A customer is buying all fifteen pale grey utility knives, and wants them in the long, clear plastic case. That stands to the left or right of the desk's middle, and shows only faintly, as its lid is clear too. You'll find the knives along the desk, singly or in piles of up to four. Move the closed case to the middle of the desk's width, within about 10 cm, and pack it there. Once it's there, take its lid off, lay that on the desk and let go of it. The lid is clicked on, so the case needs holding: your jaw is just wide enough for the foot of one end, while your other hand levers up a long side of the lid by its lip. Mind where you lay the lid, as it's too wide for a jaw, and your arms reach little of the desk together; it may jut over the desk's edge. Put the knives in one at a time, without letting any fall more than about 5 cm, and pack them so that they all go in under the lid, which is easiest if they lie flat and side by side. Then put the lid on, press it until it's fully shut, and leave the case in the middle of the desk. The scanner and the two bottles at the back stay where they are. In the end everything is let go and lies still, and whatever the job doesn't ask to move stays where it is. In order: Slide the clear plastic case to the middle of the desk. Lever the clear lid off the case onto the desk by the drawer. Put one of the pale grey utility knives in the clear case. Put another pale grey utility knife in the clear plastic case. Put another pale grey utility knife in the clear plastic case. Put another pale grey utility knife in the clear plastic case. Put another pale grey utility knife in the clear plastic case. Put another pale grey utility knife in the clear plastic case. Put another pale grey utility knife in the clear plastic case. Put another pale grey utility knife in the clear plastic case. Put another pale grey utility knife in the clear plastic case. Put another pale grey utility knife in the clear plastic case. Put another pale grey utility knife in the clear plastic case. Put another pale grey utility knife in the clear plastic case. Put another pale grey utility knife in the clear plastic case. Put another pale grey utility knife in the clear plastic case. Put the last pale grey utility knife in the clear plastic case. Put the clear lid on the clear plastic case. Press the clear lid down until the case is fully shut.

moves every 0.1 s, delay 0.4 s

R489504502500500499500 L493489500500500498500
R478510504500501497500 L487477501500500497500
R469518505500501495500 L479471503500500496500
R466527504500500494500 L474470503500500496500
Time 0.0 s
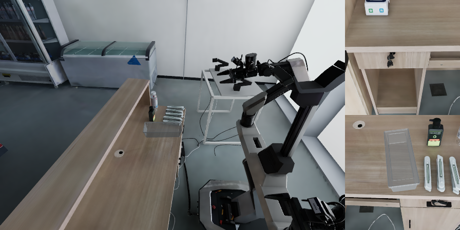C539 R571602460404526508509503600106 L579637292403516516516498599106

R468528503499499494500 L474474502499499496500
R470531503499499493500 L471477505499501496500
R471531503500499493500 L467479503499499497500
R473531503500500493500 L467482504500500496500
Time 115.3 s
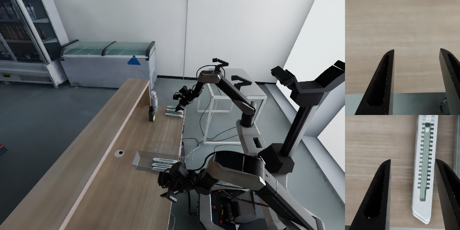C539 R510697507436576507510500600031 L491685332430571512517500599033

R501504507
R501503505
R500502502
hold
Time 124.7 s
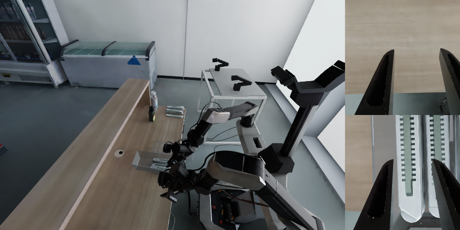C539 R496700379435576498517517597027 L491685332430571512517500599033

R505497540
R504495539502500500500
R503495541
R504496541502501500500
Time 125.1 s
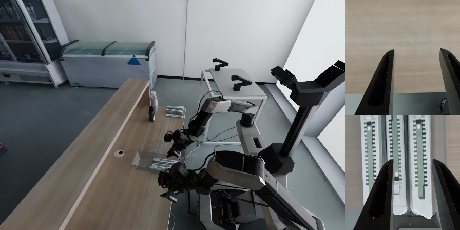C539 R497695392435576498517516597027 L491685332430571512517500599033

R504497540
R504497540
R505497540502501500500
R505497541
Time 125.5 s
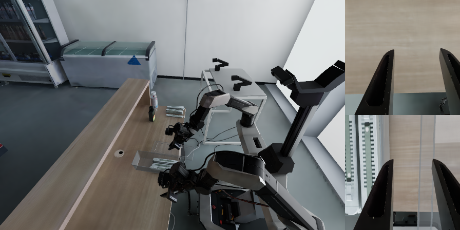C539 R498695406436576500516514598027 L491685332430571512517500599033

R505497540
R504497541502501500500
R504498541
R504498540502501500504
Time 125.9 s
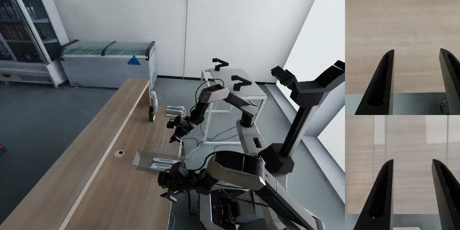C539 R500695421436577502517512598027 L491685332430571512517500599033

R505498540
R505498540
R505498541502501500500
R505498541
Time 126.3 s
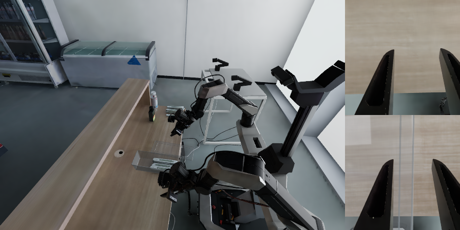C539 R501695435436577503517510598027 L491685332430571512517500599033

R505499540502501500500
R505499541
R506499541502501500500
R506499541
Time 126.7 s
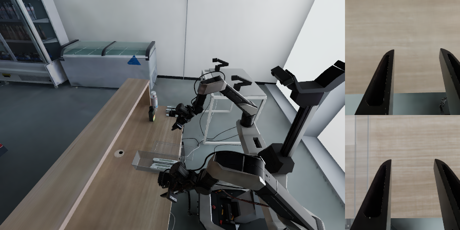C539 R503695450436577505517508598030 L491685332430571512517500599033

R506499540502501499500
R505499541
R504498540502501500500
R504498541
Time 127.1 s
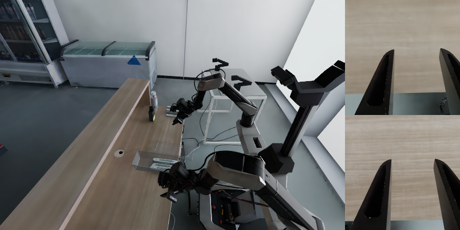C539 R505695464436577506517507598030 L491685332430571512517500599033

R505500540502501500500
R505500540
R505501540502502499500
R506504540
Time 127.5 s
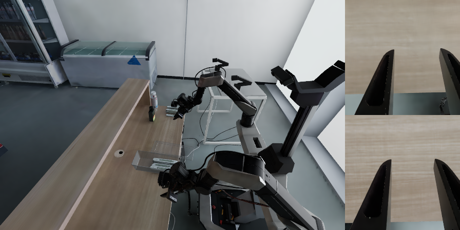C539 R506694479436577508517505598030 L491685332430571512517500599033

R505505537
R504504525
R504507519501500500505
R503510516501499500505
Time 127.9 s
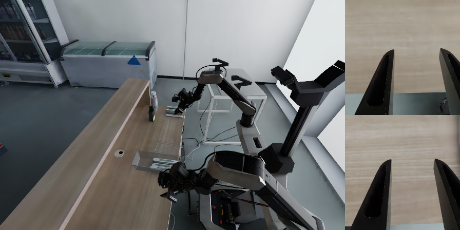C539 R507693493436576510518502598030 L491685332430571512517500599033

R504512515
R503510514
R502508511
R502506509
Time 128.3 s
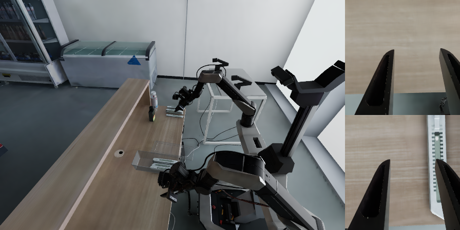C539 R509694503436576511518502598033 L491685332430571512517500599033

R502506508
R502506507
R502506507
R502506506
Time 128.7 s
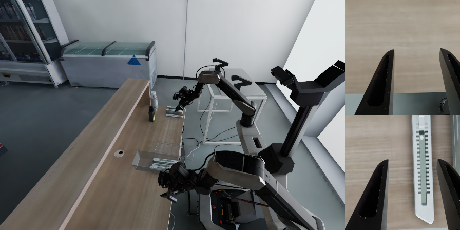C539 R510697507436576511519501598035 L491685332430571512517500599033

R501504504
R501503502
R500501500
hold
